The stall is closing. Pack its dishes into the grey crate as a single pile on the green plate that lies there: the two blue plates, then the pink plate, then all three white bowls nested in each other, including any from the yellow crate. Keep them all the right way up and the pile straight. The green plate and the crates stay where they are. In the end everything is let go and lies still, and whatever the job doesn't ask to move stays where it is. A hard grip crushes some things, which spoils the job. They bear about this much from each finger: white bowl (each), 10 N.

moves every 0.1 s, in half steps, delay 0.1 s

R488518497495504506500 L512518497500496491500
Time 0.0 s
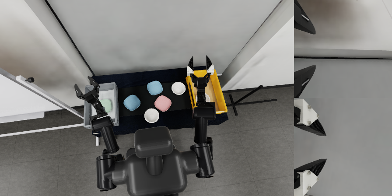C570 R585734409508498600597479492083e577773252 L384735368445483582583498556083e443775238

R477536492492506514500 L526536496499494482500
R462546492490506517500e480506500 L541550497500492476500e506502487
R461550489487510518500e484504502 L545554494498490475500e498502486
R457556489485508519500 L552556497498492475500
R452552489486508520500 L552558497499492473500
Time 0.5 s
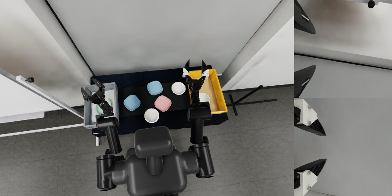C570 R580746407516509598598491485083e572774252 L391745366436494576576484563083e445776237

R457548489488510521500 L552560497499492473500e500500496
R455550488488508521500e471502507 L550558496499492473500e495500498
R457550489486508520500e481500507 L550556496499492473500
R460554491485508518500 L550556496499492473500
R456554491486508520500 L552556497499492473500e499498508
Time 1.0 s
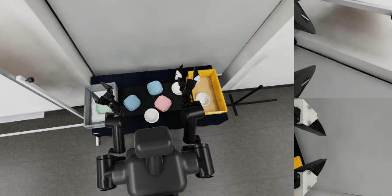C570 R571760404522524595597506476083e562776253 L402760364430512570563466569083e448776237

R456556491486508520500 L550554496499492473500e492498512
R458554490486510520500 L549552498498492475500
R458554490486510520500e505498513 L549554498498492475500
R456554491486508520481 L552556497499490473481e498498519
R460554491485508518481 L550554496499490473481e493496521
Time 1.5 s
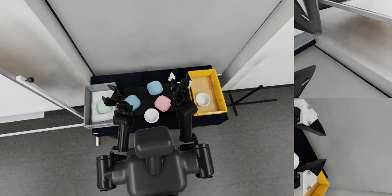C570 R561774401524540589592520466082e558775255 L414774362428530563546453575082e450775239

R458554492486508520465e502496514 L549552498500492476465
R456554491486508520473e504496515 L548552495501492474473
R461558489485510518463 L551556494499490473464e496496523
R458556490485510518473 L550554496499490473474e492494527
R455556488486508520482e500496515 L549552498498492475483
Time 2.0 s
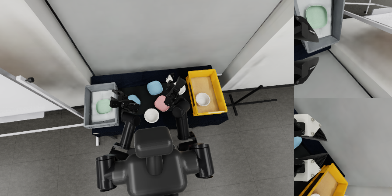C570 R551788398524555580584530454039e557774258 L426788360432548556525444579038e450774245

R457554489486508520492e506496516 L548552495498492475493
R463556490485510518500 L549554494499490473500e499492526
R462556492485510518500 L546554495501490474500
R458558490486510520500e499494517 L546552496500492476500
R459558488486510520500e505494518 L546556495498490475500
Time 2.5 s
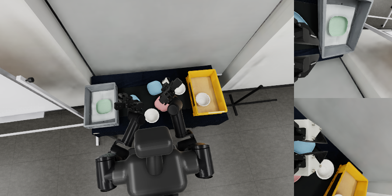C570 R541802395520568571573538443027e555773262 L438802359441564550503440580026e451773251

R464558488485508519500 L546554495498490475500
R466556489485508519500 L546552496498490475500
R466556489485510519500e500494520 L544554496499490473500
R466558489485510518500e504492520 L544552496501490474500
R467558490485510518500 L543554493500490476500
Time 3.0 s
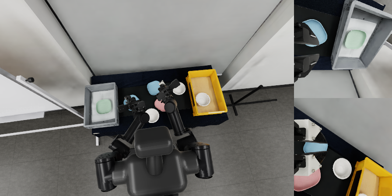C570 R532817392512579560559543432027e555772266 L449817357454578543480443580026e452770257

R467558490485510518500 L542554495500492476500
R465558491486510520500 L539554496500492476500
R467558491486510520500 L539554496498490475500
R470560489485510519500 L537554495498490475500
R469560490485510518500 L535552496500490476500
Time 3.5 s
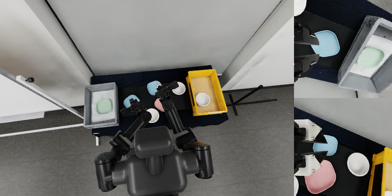C570 R523832389502588548545542421027e553770270 L460832355471587539460451577026e452768262

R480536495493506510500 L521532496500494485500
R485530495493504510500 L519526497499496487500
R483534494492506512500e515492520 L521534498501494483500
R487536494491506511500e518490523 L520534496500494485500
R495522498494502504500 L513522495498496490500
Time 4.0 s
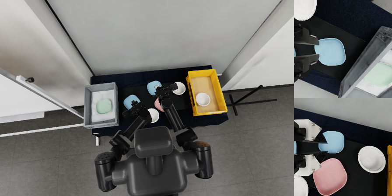C570 R518842387494591541535541416027e554769273 L465842354482591538448458574026e452768262

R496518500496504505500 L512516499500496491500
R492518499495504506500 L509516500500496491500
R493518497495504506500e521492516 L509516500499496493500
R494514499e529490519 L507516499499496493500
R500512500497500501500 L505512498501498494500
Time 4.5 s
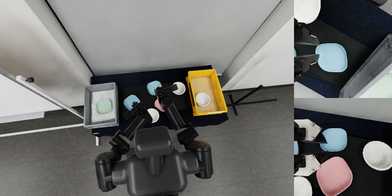C570 R515847387490592537530539413027e556767277 L468847354488592537442463573026e452768262

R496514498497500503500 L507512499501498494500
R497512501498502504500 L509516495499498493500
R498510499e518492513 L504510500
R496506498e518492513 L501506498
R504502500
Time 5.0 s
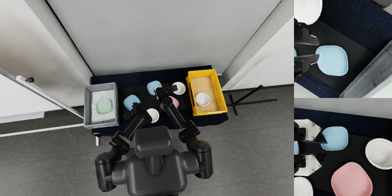C570 R514850386488593536528538412027e559766279 L470849354491592537440465572026e451768262

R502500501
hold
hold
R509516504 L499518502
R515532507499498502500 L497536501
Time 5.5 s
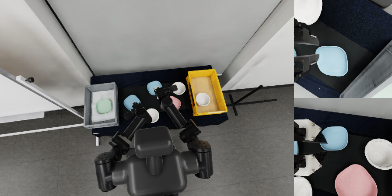C570 R514850387488592536529538412027e560765280 L470850354492592537440465572026e451768262

R522548505498496499500 L494546499
R525552509498496499500e512484523 L495550502500498500500
R517552512e504480530 L492548507
R513548515 L490546508
R503540512 L487536509
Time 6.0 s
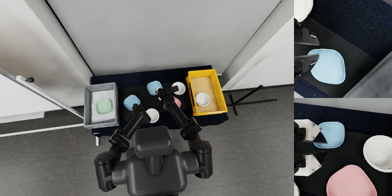C570 R518862389486592536530538413027e561763284 L469862355492592537439466571026e451766266

R494532508 L488530508
R496516505498498499473 L493514506499500502474
R497504501498498499473 L497502503499500502474
R497500501500500500481 L501498503500500500483
R496500498
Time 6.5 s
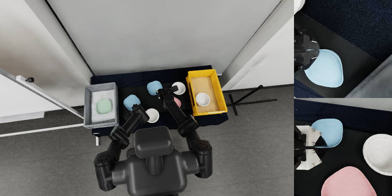C570 R519867391487593535531537413003e557760288 L467867356491592537439466571002e451763271

R496500498
R496500498
hold
R496482498 L501478498
R498464499 L501454498
R496438505e535502496 L502420505
R496422505e538500498 L504402506
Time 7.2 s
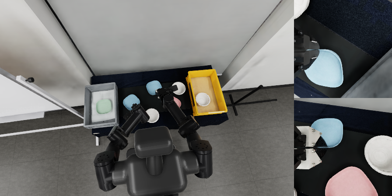C570 R517862390487593534531537412002e559760287 L467861355491593536438467571002e448763270

R479424504 L507400510
R466434502 L507408510
R478466499 L505444509e492498503
R490488502 L503478508e503502497
hold
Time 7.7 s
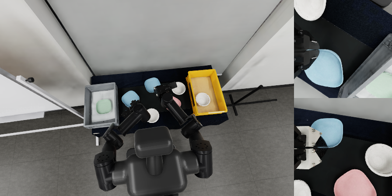C570 R513848390486593535531537413002e563760286 L467842356491593537439466571002e441763270

hold
L500498504
L500498504
hold
hold
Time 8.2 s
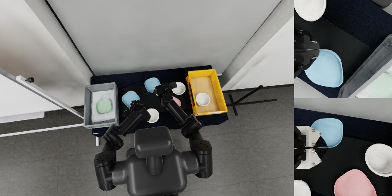C570 R513848390487593535531537413002e563761286 L467842356491593537439466571002e440763270

hold
R490500493500496500499 L482484496500506500499
R478502486500490500499 L465468495500510500499
R469502477500486500499 L445460495501512503499
R466502474500484500499 L445460495502514501499
R464500473500484500499 L440468493502514501499
R464500473500484500499e515496505 L439474490500514500499
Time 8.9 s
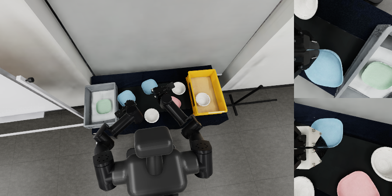C570 R506849386483593534540537416002e563761285 L456835354495593537445466576002e426761268

R464500473500484500499e516492507 L439480490500514500499e437492465
R467498476501482498499 L436482491500512500499e441492460
R464494477500482500499 L434490486501512498499
R462496476500484500499 L431488488501512498499
R464498477500484500499 L431492488500512500499
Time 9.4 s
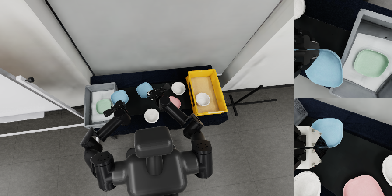C570 R497849379479593530552537423002e565761286 L439830352500592538455466583002e409757259

R463498475500484500499 L432494489500512500499
R461496476500484500499 L431500487500512500499
R459498475500482500499 L429502488500512500499
R459498475500482500499 L429506488500510500499e468486459
R461500474500484500499e501490512 L427508487500510500499e474488460
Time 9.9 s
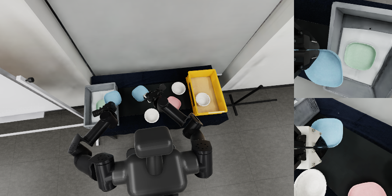C570 R488849372476593527563536431002e564760286 L423829349505592538465466587002e396751250

R460502473499484502499e501490512 L428516485498510499499
R464502477500484500499 L425520486498510499499
R466502478500484500499 L427524487500510500499
R462504476500484500499 L429530488499510502499
R476502485502490501499 L456520491497506501499e501506487
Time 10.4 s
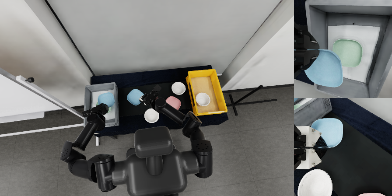C570 R479850365472593522572536440002e563759288 L406834346510592538475466591002e390747243

R479502488502492501499 L466522493498504499499e509514491
R478504486500490500499e497490512 L471526496501506498499
R479506484500490500499e496488514 L460530491499506502499
R487500494500494500499 L474516495
R495502498500496500499 L482516496500502500499
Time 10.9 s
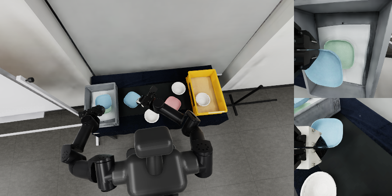C570 R473851361470593520576536447002e561758289 L398840345512592536481466592002e390747242

R491504496500496500499 L486516498
R488502492500494500499 L485518495498502499499
R489500495 L490514498500504500499e510512502
R490500498500496500499 L491514500e510512502
R491502496e501490512 L490514498498502499499
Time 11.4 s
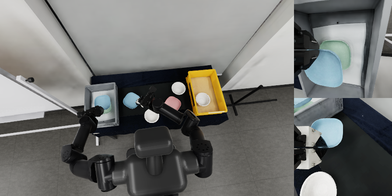C570 R472852360470593519578536449002e560757290 L395844344513592536484466592002e391748243

R491500496500496500499e503488512 L488512497
R496500498 L489510500
L496506500
hold
hold
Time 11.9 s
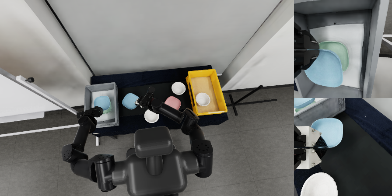C570 R470853359470594518580535451002e560756292 L393846344513593535484467593002e392749244

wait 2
R499520502 L496522498
R499542502 L493546497500502500499
R502556496 L493560492
R502560496500500500499 L490562493
R502548496 L494550495
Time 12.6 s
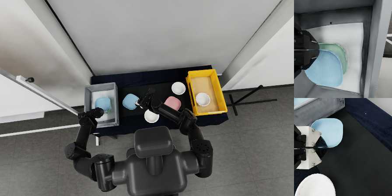C570 R469860360469593519579537451002e557756291 L392855344514592536485466593002e395752247

R503538493 L495536496
R500520496500498500525 L496516500499500502525
R500508496500498500525 L497506501499500502525
R501502498500500500521 L499500502500500500520
R501502498500500500510 L500500500500500500508
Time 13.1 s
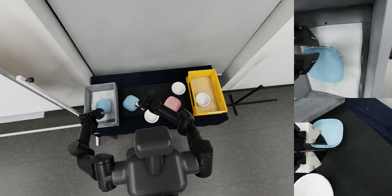C570 R470867359469593519579537451019e554757291 L392861343513593535486467593020e399753251

hold
hold
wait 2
R505484498 L501480494
R509470495 L501460487
R511448496 L501432487
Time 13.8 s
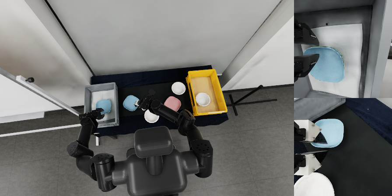C570 R470865359469593519580536452025e556757291 L392859342513593535486467593025e397753249

R511434494 L504414491
R503430497 L504412500e471480456
R498436499 L505420502e480486467
R498464499e515488511 L503454503
R499488502e507490510 L498484504
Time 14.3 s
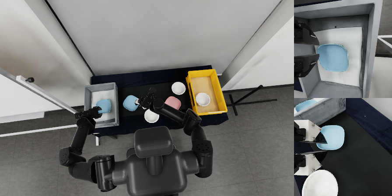C570 R472851358469593519579537451025e564757291 L392840341513593535486467593025e390748239

R503500503
hold
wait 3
R525500498 L514500502502504501500
R547502497 L528498506501508503500
R568504495 L541498507501512503500
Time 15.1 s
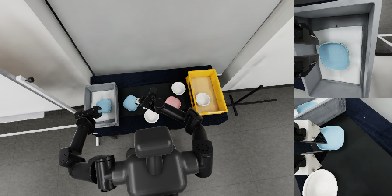C570 R475850358468593519579537452025e568755291 L394839341513593535487466593025e389747239

R570502494500504500500 L546496510501512503500
R570500494 L544492509500514504500
R571500493 L546490510501514503500
R571500493 L543488511503514503500
R570498494 L544488509502514505500
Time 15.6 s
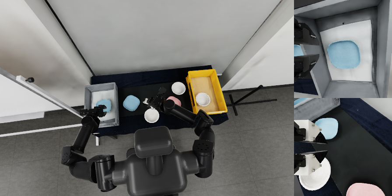C570 R492850357469593520579537450025e582755287 L404838343515593534499465594025e391749240

R571498493500502500500e550498472 L546486510501514503500
R572498495e547498469 L546486510501512503500
R573502493 L543488511500512504500e514512508
R572500495500504500500 L548488511501514503500
R573498493 L547488512504514502500
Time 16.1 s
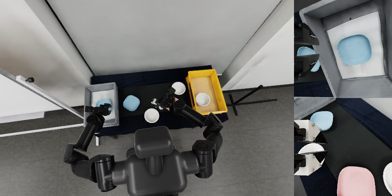C570 R510849356469593520578537450025e595752281 L416835345515593533510466593025e393750242

R572498491 L541490512503514503500
R573500493 L547496508500514504500
R572500495 L546498510500514504500
R573500493500502500500 L548504511503514503500
R573500493 L544508509503514503500
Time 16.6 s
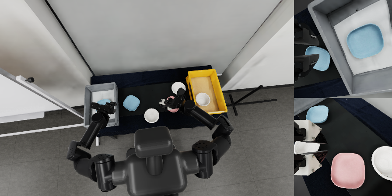C570 R527849355469593521577538449025e606747276 L427834347516593532522465591025e396753246

R573502493498502499500e531484475 L541516506500514504500
R573502493e529484476 L538520508500512504500
R577504495500504500500 L534526507500512504500
R579504496 L532530506500514504500
R578506493 L528534506500514504500
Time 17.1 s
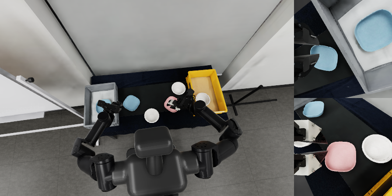C570 R544849354468592521576538448025e614741271 L438838349517593531534465587025e401755250

R575506494499504497500 L524536506501512503500e527516514
R548506495 L512524503501508503500e519512506
R539506496 L508522501499506502500
R539506496 L507524503501506503500
R552508497 L512524503501508503500
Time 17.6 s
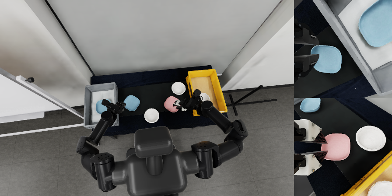C570 R557850353469593521576538446025e618737268 L443845350518594530542465583025e405758253

R532504497 L506516501
R524504495 L502512501
R521504496 L504512502501504503500
R528506497 L504512502
R523504497 L504510502499504502500
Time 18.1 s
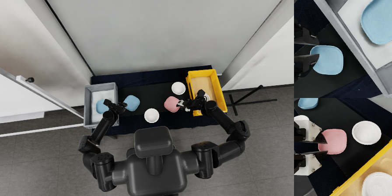C570 R564851352469593521575537446025e620735267 L445849350518594530546465582025e407758255

R521504498 L502510501
R519504497 L504510502499504502500
R519504497500502500500 L504510502
R519504497 L501506503
R512504497 L499504502
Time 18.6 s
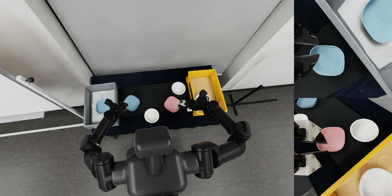C570 R568851352469593522575538446025e620734267 L446851350518594529548466581025e409759257

R505502498
hold
hold
R503522499 L497522501502504501500
R502544501 L495544502
R497560503 L493560501
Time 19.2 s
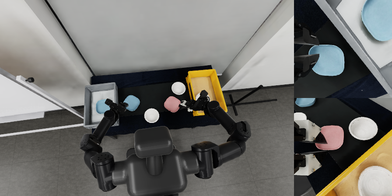C570 R570854352469593522575538445025e620735267 L446854351519594530549465579025e410759258

R489564504 L496562505
R488552508 L499550508
R488540508 L500540509
R492520507500498500475 L499520506499500502475
R496506505500498500475 L497506501499500502475
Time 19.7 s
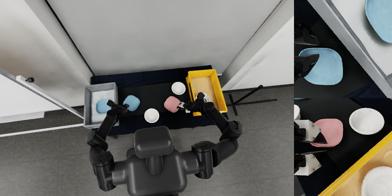C570 R568867353469593521575537445022e613742271 L447866353518594530550465579021e418760264

R498500504502500501482 L496502500500500500483
hold
hold
hold
hold
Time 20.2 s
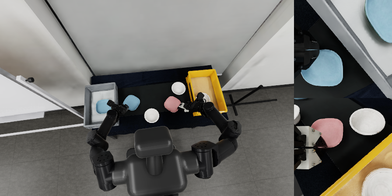C570 R567867354469592522575538446002e613742271 L447867353518594530550465579002e418760264

R500480500 L498476499
R500462500 L498452499
R495438502 L503420503
R488422501 L506400505
R476426500 L507400508e470498469
R465436500 L507408508e479500473
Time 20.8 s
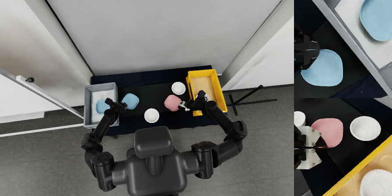C570 R566855353469593522575537446002e618737268 L445851352517594528550467580002e410758259

R474466495e505500489 L506446505
R487488499e499506493 L502480505
hold
R496502498
hold
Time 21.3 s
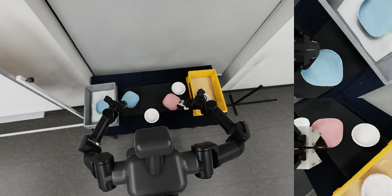C570 R563848353469593522575538446002e620736267 L446842353518594529550466579002e408758256

hold
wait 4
R475502502 L487488499500496500499
R451502502498498499499 L476478496500490500499
R427500502 L465470495500486500499
R422496509 L466470493500486500499
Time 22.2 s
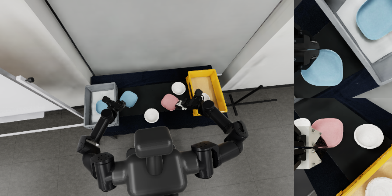C570 R557849353470593521575537446002e617739268 L443839352517594530546466582002e406758254

R422496509 L461470493502486501499
R422496507502496501499 L460474491500486500499
R422496507 L458478490500486500499
R424494508 L457478494500486500499
R422494507500496500499 L456482491500486500499
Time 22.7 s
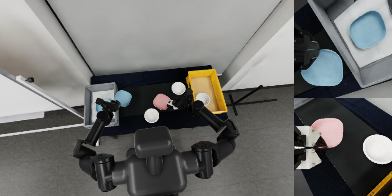C570 R539850354470593520576537447002e610746272 L432832350512594532535466587002e401756248

R422496507e456536515 L453484492500486500499
R423496509e452536514 L452490489500486500499
R426498508 L451492491500484500499e496502480
R427498507500498500499 L451496491500484500499e497504481
R426496508 L451498491500486500499
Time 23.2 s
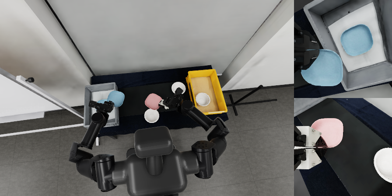C570 R520850355469593520577536448002e599753276 L420829348508594533523466591002e398755244

R425498510 L451502491499486502499
R428500509502496501499 L451506491499484502499
R427500507 L452512489500484500499
R429500507 L450516489500484500499
R427500507 L449522490500486500499
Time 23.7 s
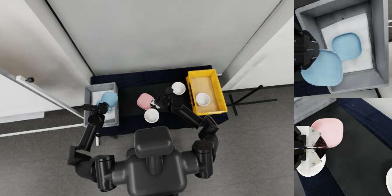C570 R502850357469593519578537450002e586758281 L408830346503594534510465593002e396755240

R427502507500498500499 L454524490498486499499
R428502509e434512516 L455530488497484501499
R428502509500498500499e432508515 L459534493499484502499e514514498
R456500504 L479524493500492500499
R464500506 L485522495498492499499
